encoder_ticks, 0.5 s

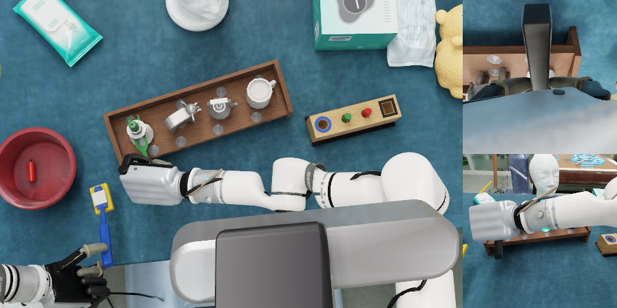R joints 68 -100 25 -81 73 -19 125, 360 131 121, 57 11 -82, -18 98 0, 17, tips -6 78 129, -6 121 135, -13 89 82, -31 89 77, -50 95 73. L joints -87 -64 66 -107 124 61 -207, 206 211 163, 55 -81 -19, -45 -10 -89, 17, tips -6 73 128, -5 116 135, 6 83 82, 24 84 76, 43 90 74. Camera 210 -16 1111, 15 -2 -99, -12 -99 0
2824,916,2327,1132,2881,1836,3465,17,-6,78,129,-6,121,135,-13,89,82,-31,89,77,-50,95,73,1060,1314,2796,826,3455,2739,-311,17,-6,73,128,-5,116,135,6,83,82,24,84,76,43,90,74

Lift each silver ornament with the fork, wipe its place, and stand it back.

2797,975,2435,1022,2957,1954,3387,0,-6,78,129,-6,121,135,-14,89,83,-31,89,77,-50,95,73,1005,1298,2765,784,3401,2697,-320,0,-6,72,128,-5,115,134,6,83,82,24,84,76,43,90,74
